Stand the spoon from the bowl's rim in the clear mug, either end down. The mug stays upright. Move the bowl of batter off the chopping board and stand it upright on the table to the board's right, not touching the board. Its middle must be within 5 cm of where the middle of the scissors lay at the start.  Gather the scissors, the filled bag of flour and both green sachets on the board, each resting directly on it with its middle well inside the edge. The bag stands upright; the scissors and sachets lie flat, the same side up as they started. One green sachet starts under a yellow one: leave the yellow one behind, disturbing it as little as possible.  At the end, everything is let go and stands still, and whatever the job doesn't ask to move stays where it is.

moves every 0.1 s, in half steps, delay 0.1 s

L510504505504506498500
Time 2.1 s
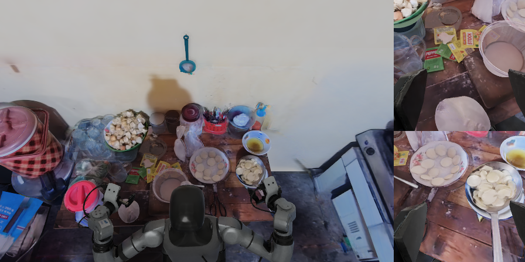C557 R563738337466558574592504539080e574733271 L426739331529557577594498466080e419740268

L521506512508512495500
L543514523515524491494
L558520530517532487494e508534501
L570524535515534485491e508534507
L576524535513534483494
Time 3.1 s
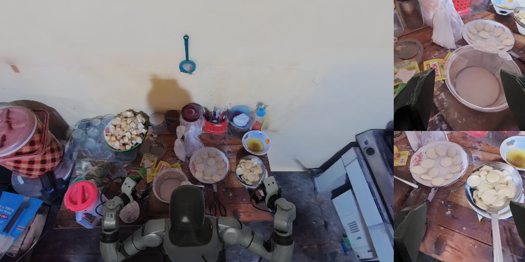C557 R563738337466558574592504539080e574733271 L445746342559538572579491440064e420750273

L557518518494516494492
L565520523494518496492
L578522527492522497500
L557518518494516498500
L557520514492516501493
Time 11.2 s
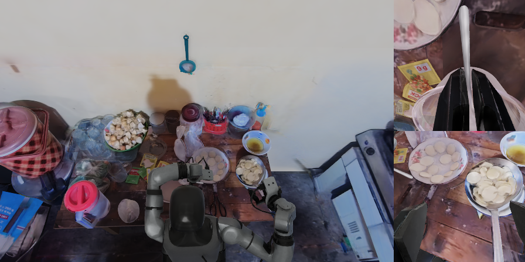C557 R563739337466559574592504539080e574731268 L496771353495599513510513401007e465709335

L467432542523512510494e486442467
L461438541523514510494
Re493484485 L457442545521514512494
Re493484485 L457442545523514512494
R494506502 L453444545525514512494
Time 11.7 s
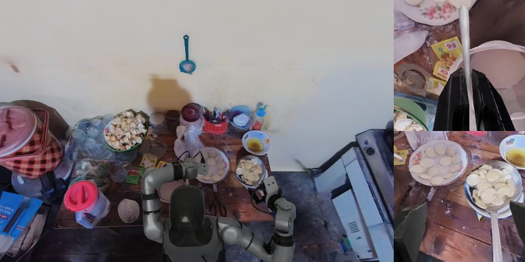C557 R563739337466558574592504539080e573730268 L489758361490595528500528404007e461699329

R488512505500498498500 L445446542525514512494
R486524505 L443452538523514512494
R475544508490498495493 L436460532515514515494
R465562512488498495493 L428468525507514521494
R459572511488496495500 L426470523502514522494
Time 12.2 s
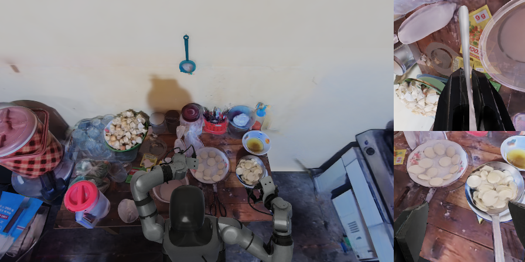C557 R561742339467558574592501539076e573731268 L476748368485590542488540409007e452694323

R457576511486496495493 L425480517498514522494
R455578513486496495493 L423488511496512522494
R453580513486496495500 L421492507496512522494
R463560507490496497500 L444492504499510516494e463510487
R463560507490496497493 L442494502499510516494e461514489
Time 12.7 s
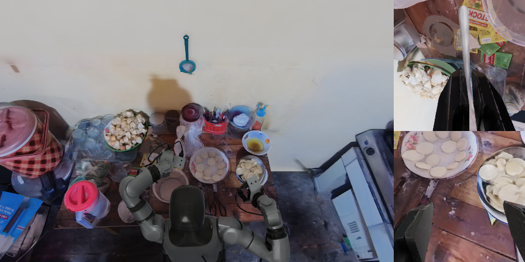C557 R552757343469565570591500541068e574736271 L460745370476588541475535410007e444693317

R459566511488496495493 L438494504499512518494
R451576513488494495500e512496531 L428494503496512522494
R462560503490496497500 L446494502499510518494
R462558501490496497494 L442496502499510518494e463524487
R458560503490498493494 L432494503497510518494e453532487
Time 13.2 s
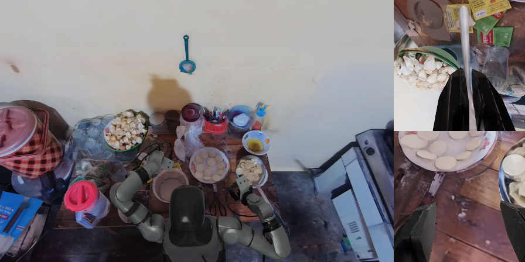C557 R545770346469570565590500543060e576737277 L447745370469586539465528411007e436696314

R448570502488496493500 L421492505496512522494
R451564489486506497495 L421486507498516524494
R455556481484516499495 L416492504496514526494
R454548475482522501500 L416492502496512524494e465536482
R452542471482524503500 L418492502496512524494e467538484
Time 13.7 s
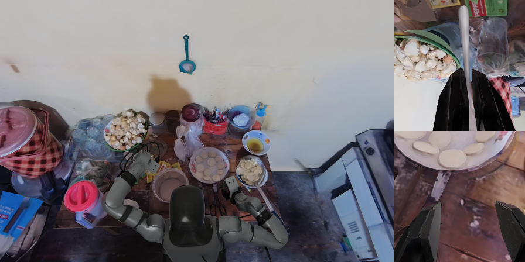C557 R537780349477574564592496538052e577741287 L429746369461584538455519413007e427702309

R450542464480526503500 L417486506498514524494
R454538463482526501500 L427480509500516524494
R466528468486516499500 L449488507499510516494
R478522470488510499494 L458492503499508514494
R482514477490506499494 L462490505499508512494e492516497
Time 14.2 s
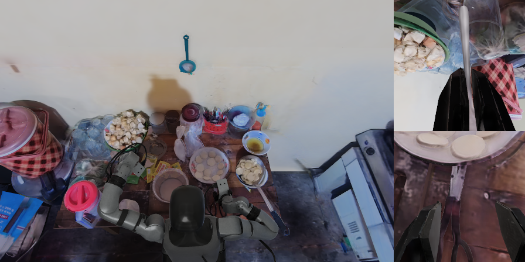C557 R529787346489578561598498521051e573751296 L413746369452579538447509416007e422708306

R477510478492506503500 L460492503499506512494e490518497
R481508481494506502500 L468486506501506510494
R483506483496504502500e497502508 L477480508503506510494
R485504485496502502500e501496510 L481488507503506508494
R489502485 L488490505504504504494
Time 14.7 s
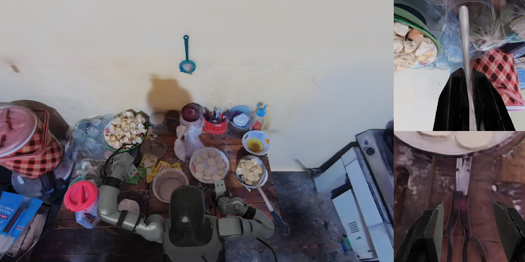C557 R526788345492580559599498515047e571755298 L406746368449577538444504417007e421710306

R491502487 L490492505502504504494
R491500489 L490492505
R491498489 L488492505502502504494
R491498489 L488494505500502504494
R493500491e508486505 L488494503500502504494
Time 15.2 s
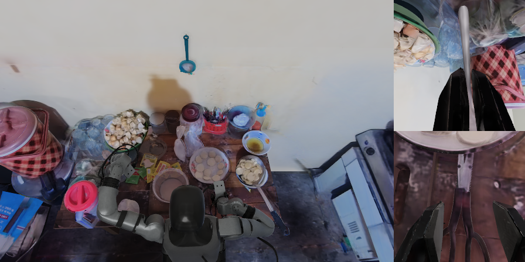C557 R526789344493581558599498514047e571754299 L403746369447575540442503418007e420710305

R496500494e508486505 L492494503
L500494504
L502494504
L502494504
L502494504
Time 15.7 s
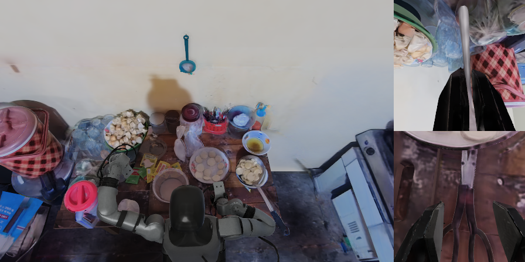C557 R525789343492581557599499515047e572753299 L401746368447575539442501419007e420710305

L502494504
L502496504
L502496504
L502498502
hold
hold
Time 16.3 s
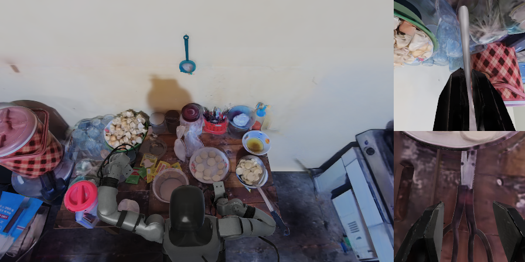C557 R525789343492581558599499515047e572753299 L401745369447575540442502419007e421710306

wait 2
R498508504506496502500 L491504509
R497518508512494503500 L481508519
R499530512522490504500 L464524530
R497538518530488504500 L454538533
R499534516522490502500 L464556522
R499526514514494499500 L477566508
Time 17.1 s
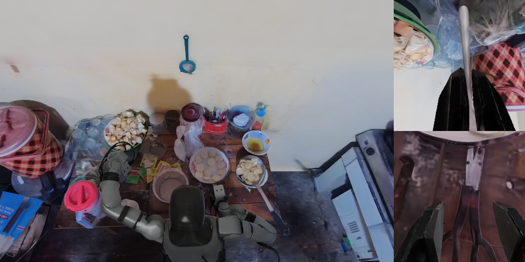C557 R524794344485574566598501521047e571754292 L397751374447575540441501420007e423711311

R500522506 L488574501
R500524500 L492570499e490532503
R500518498 L494546500e492526501
R500512498 L498530506506500500494
R500506496 L499524508506500500494
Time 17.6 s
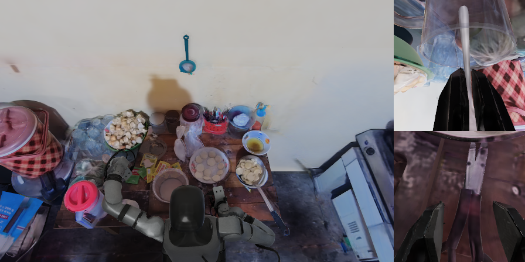C557 R524798345484571569597499523047e570756289 L395766374447575539441500419007e422716314

R500504496 L498532502
R500504496 L498526500
R500504498 L494522498
L494514496
L494512496
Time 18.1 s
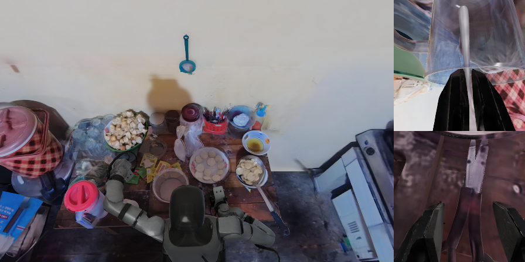C557 R524799345484571569597499523047e570756289 L395772375447574540441501420007e422719315

L494512496
L494516496
L494514496
L492514495
L492510493
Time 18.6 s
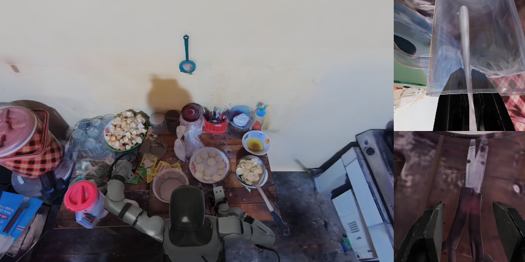C557 R524799345484571569597499523047e570756289 L396775376447574541440501420007e422720316

R500500498500500500460 L492506493
R500500498500500500460 L492500493
R500500498500500500469 L492502493
R500500498500500498471 L492502493
R500500498500500498472e504496506 L492502493
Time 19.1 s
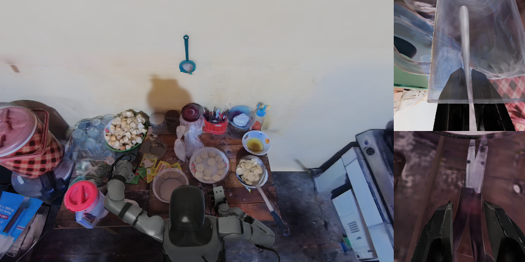C557 R524799345484571569597500523030e570756289 L396776376447574541440501420007e422720316

R498500498500500500472e503494508 L492500493
L494500496
L496500498
hold
hold
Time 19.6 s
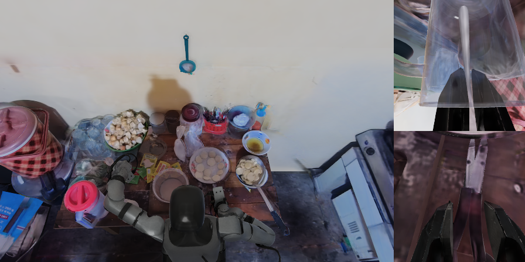C557 R524799345484571569597499523030e570756290 L395776375446574540441501419007e422720316

hold
hold
L500498500502500500514
L500498500502500500511
L502498502500500500507
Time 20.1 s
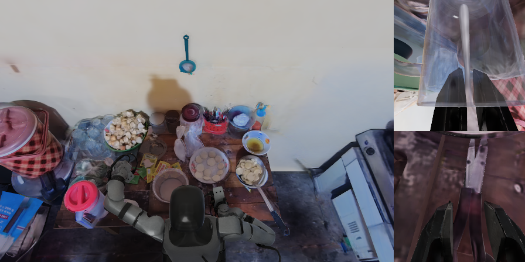C557 R524799345484571569597499523030e570755290 L394776375446574540441501419013e422720316

L504500502
hold
hold
hold
hold
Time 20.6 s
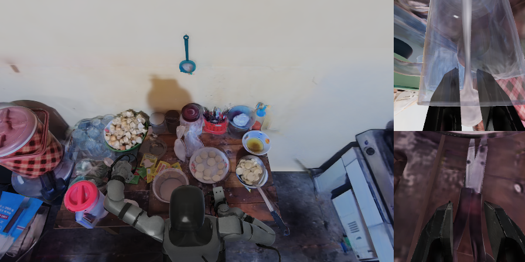C557 R524799345484571569597500523029e571755289 L395776375446574540441501419017e422720315

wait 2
R509498491500496500490 L508490497
R515494479500492500490 L513478491
R523488463500486498490 L523458482
R523484455502480498490 L532446474
R514484469504484500490 L527458480
R509470481506482504490 L532458478
